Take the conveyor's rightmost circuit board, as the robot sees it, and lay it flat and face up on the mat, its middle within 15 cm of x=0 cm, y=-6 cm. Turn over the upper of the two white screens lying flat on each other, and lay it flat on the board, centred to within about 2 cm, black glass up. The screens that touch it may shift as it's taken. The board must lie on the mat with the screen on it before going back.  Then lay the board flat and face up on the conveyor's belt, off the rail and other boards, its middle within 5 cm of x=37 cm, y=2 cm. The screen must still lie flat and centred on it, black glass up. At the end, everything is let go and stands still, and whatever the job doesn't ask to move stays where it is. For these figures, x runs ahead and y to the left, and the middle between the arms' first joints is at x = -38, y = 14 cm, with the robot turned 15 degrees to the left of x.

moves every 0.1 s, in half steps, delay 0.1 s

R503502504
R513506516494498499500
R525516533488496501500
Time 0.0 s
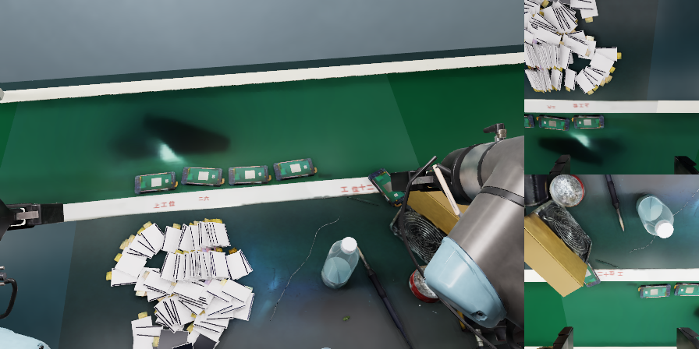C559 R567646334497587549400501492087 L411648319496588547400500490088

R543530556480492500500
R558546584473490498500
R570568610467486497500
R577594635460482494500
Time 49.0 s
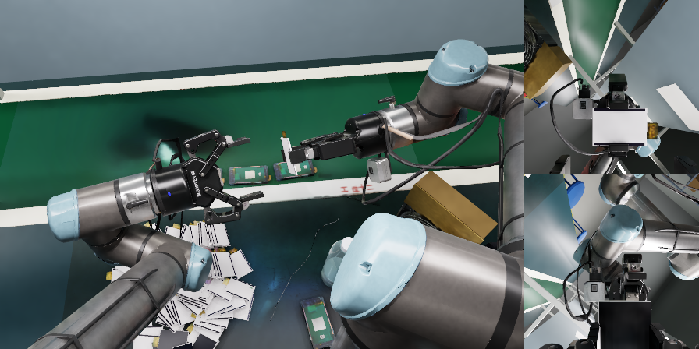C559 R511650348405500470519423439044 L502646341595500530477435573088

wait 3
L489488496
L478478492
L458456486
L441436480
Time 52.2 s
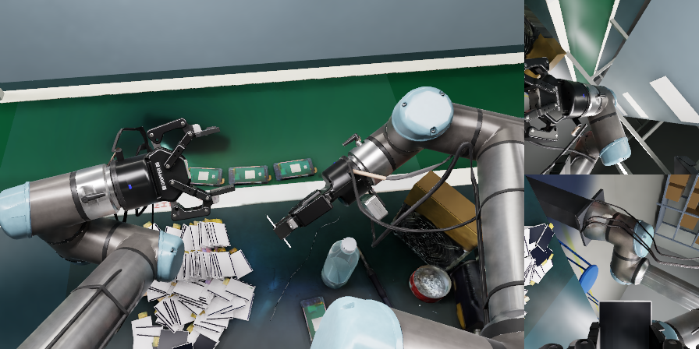C559 R507671319422534448497414449044 L491634337595500530477435573088

R530646398503500409490
R539646412507508407490
R546644425513516407490
R553640440518524408490
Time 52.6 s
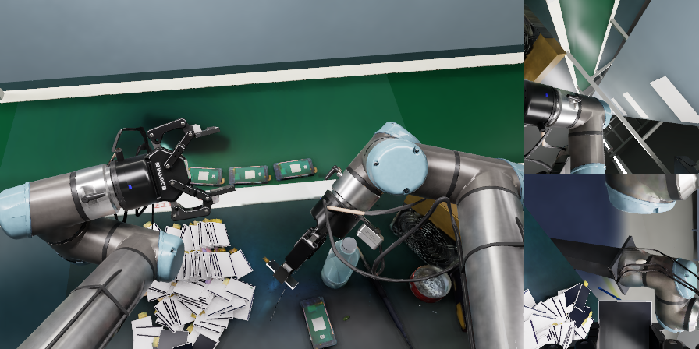C559 R510689306441560446466421449044 L491634337595500530477435573088

R558632453522530410490
R560624465527538415490
R561612477532542420490
R561600487536546427490
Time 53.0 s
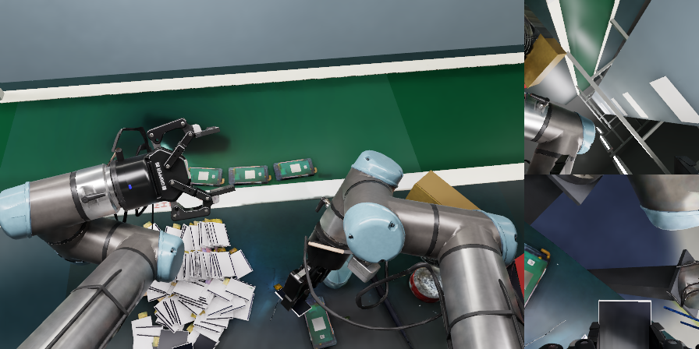C559 R517705299463582457435444449044 L491634337595500530477435573088

R558586494539548433490
R555572501539550441490
R552560503540548449490
R546548507538546457490
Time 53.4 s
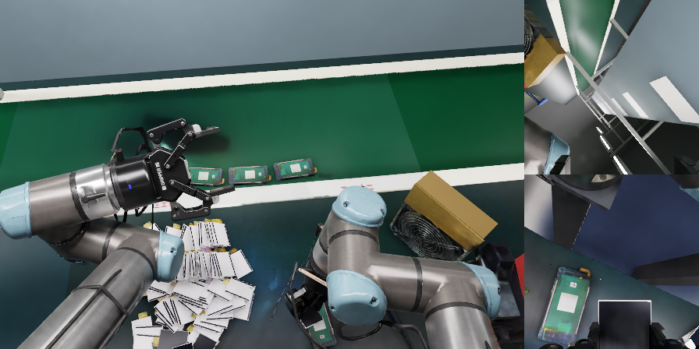C559 R524717298482596476413474458044 L491634337595500530477435573088

R542538507536542466490
R536530507531536473490
R528522506526530480490
R520514506519522486490
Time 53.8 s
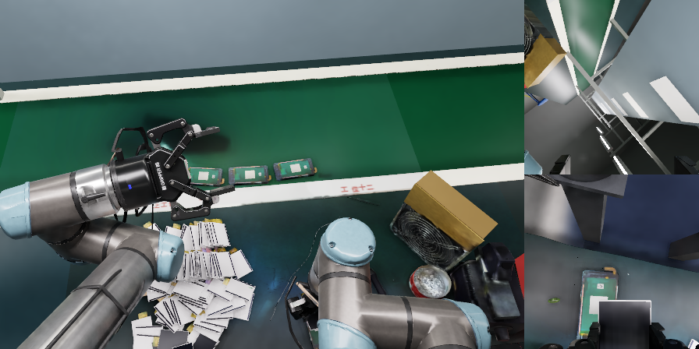C559 R529722299495600493404493472044 L491634337595500530477435573088

R513508503512514491490
R507504503507508494490
R504502501
hold
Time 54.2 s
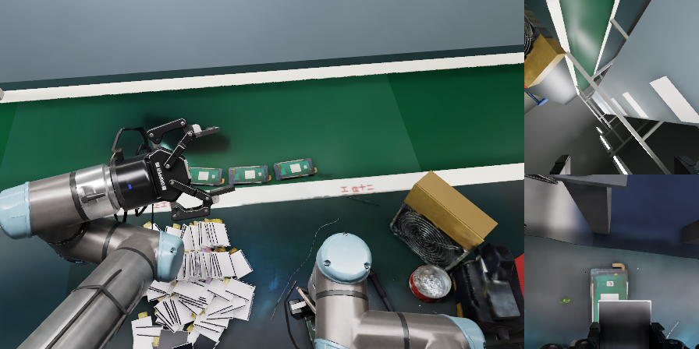C559 R531723299499600499402499478044 L491634337595500530477435573088

hold
hold
hold
hold
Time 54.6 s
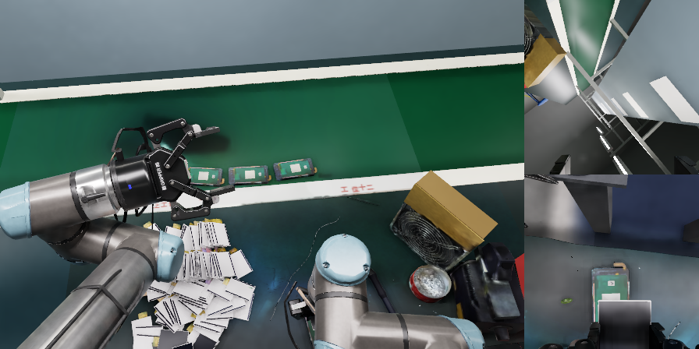C559 R531723299500600500402500479044 L491634337595500530477435573088

R501510504
R504542509
R509582514
R513620512
R515642505
R515642495
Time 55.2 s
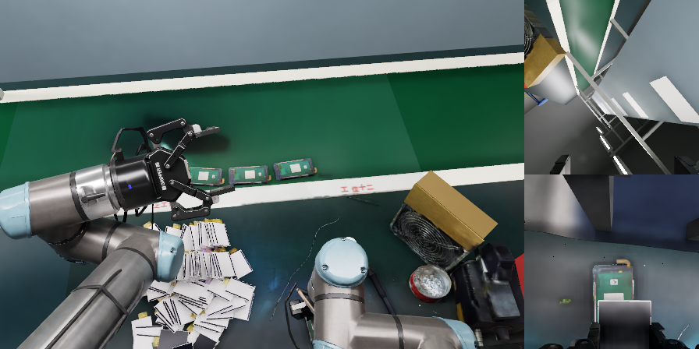C559 R532732301500600500402500479044 L491634337595500530477435573088

R512616489
R508580488
R504548491
R503526493
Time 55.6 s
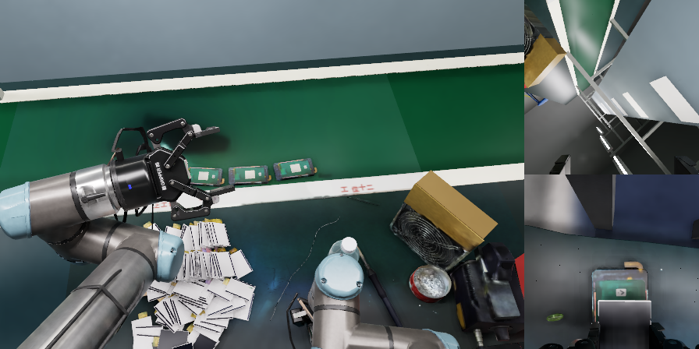C559 R533746300500600500402500479044 L491634337595500530477435573088

R501512496
R502506498
hold
hold
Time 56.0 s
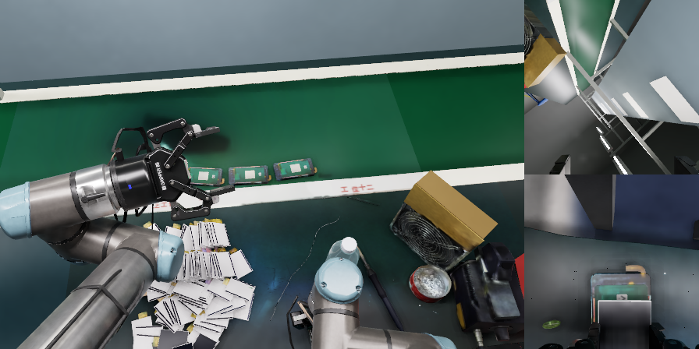C559 R533748300500600500402500479044 L491634337595500530477435573088

R500500500500500500514
R500500500500500500511
R500500500500500500532
R500500500500500500532
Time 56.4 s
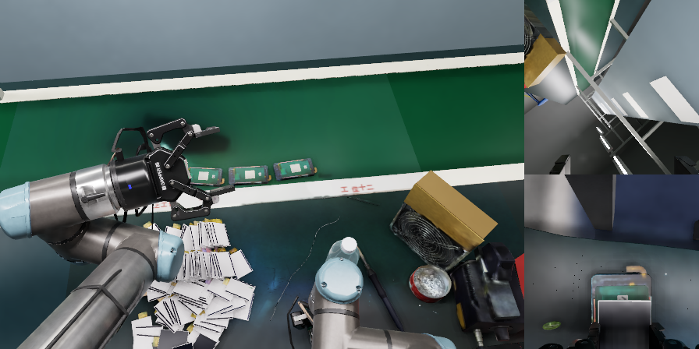C559 R533748299500600500402500479044 L491634337595500530477435573088

R500500500500500500532
R500500500500500500519
R500500500500500500515
hold
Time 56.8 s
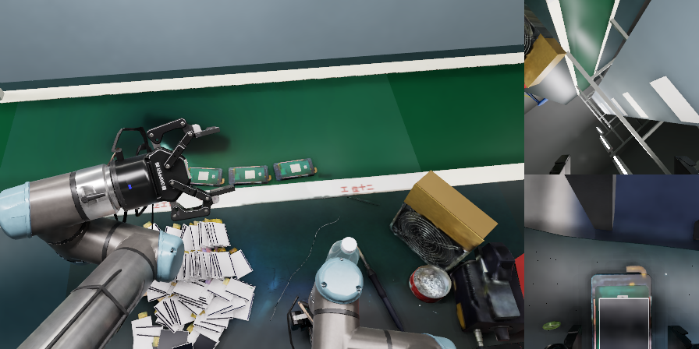C559 R533748299500600500402500479076 L491634337595500530477435573088

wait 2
R500502500
R500506502
R500514502
R500520502
R500520502
R500520502
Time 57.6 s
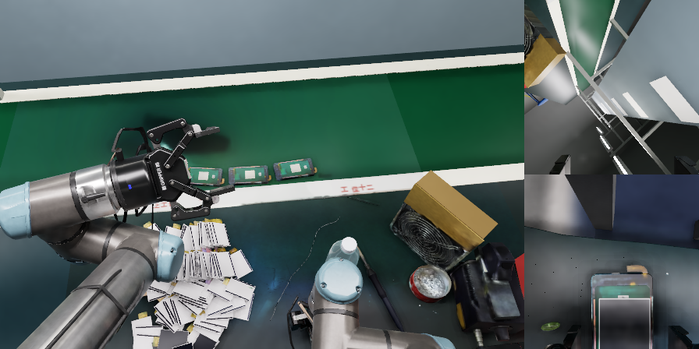C559 R534750300500600500402500479076 L491634337595500530477435573088

R500514502500500500493
R500508500500500500493
R500504500500500500484
R500502500500500500484
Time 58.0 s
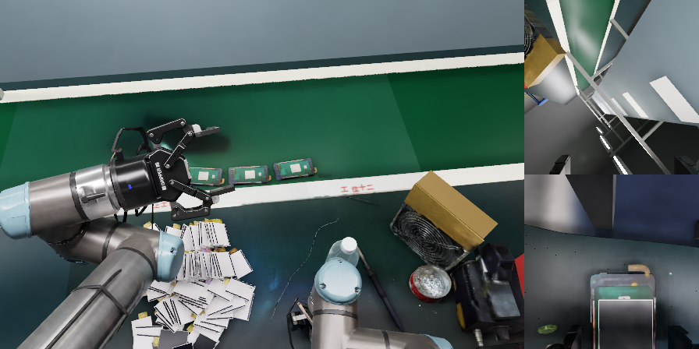C559 R534752300500600500402500479075 L491634337595500530477435573088

R500502500500500500483
R500500500500500500487
R500500500500500500484
R500498500500500500490
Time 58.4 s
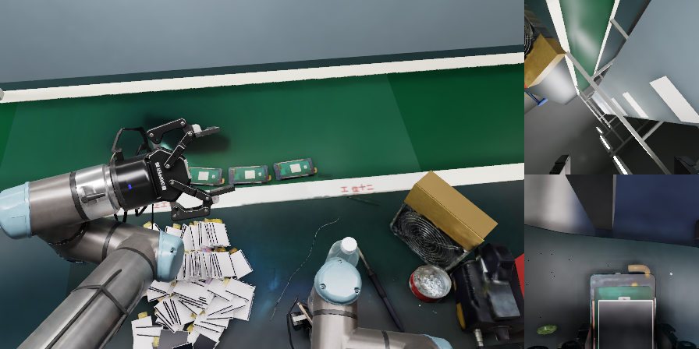C559 R534752300500600500402500479059 L491634337595500530477435573088

R500496500500500500481
R500496500500500500483
R500490500500500500484
R500484502500500500485
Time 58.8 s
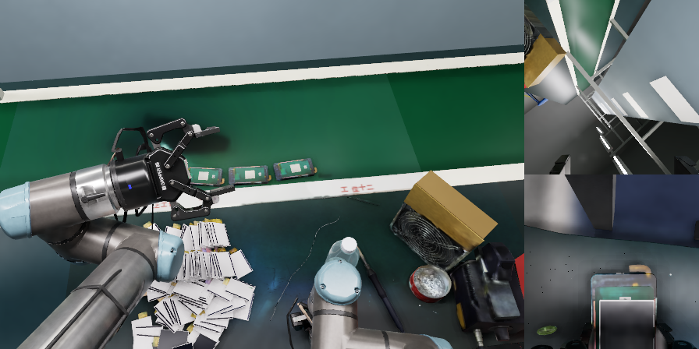C559 R534752300500600500402500479055 L491634337595500530477435573088

R499464504500500500485
R497446505
R493416508
R490392510
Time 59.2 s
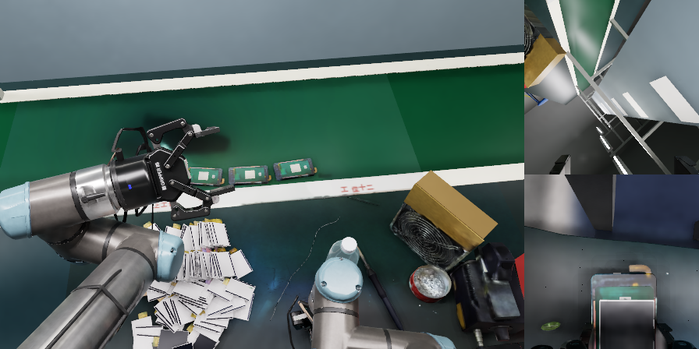C559 R533748300500600499402500479055 L491634337595500530477435573088

R486364511
R482344514
R481328514
R479318515
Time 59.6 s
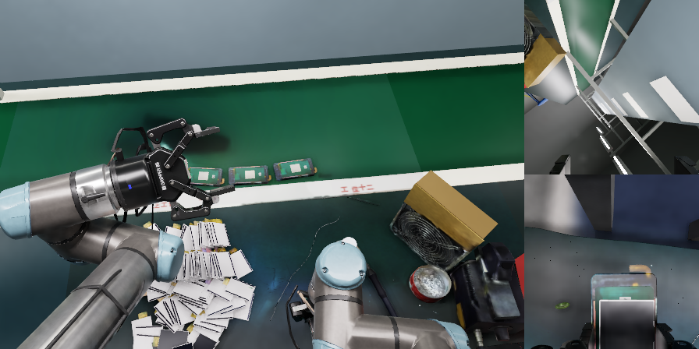C559 R532734301500600499402500479055 L491634337595500530477435573088

R484358510
R482356510
R482352510
R480342512
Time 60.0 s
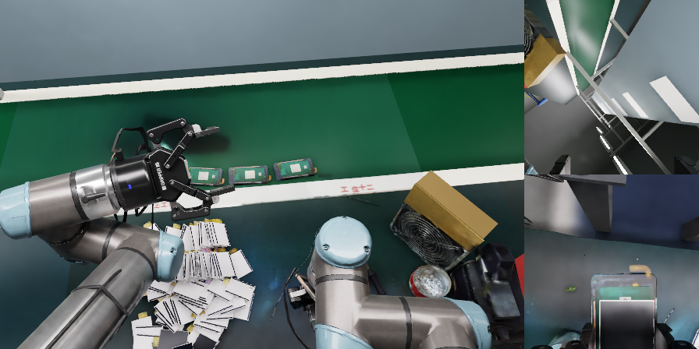C559 R530715303500600499402500479055 L491634337595500530477435573088

R478332513
R480342512
R482356512
R486386509
